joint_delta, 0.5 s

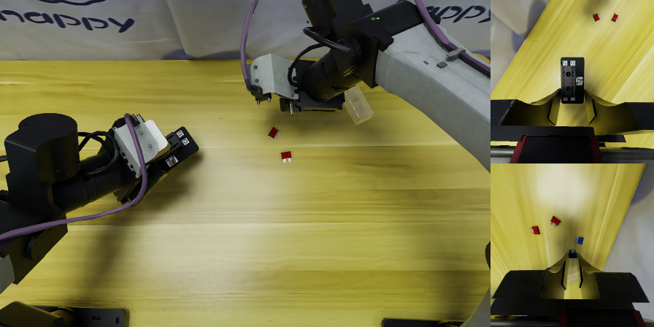R joints 27 123 96 -50 -18 -69, 392 -86 53, 5 38 -93, 99 12 10, 18. L joints -16 71 27 1 24 29, 276 174 67, 52 -58 -63, -79 -60 -11, 50. Camera 143 11 629, 23 2 -97, 3 -100 -1

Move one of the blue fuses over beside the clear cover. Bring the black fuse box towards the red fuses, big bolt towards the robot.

R483478514415453291486 L401598609484531533485
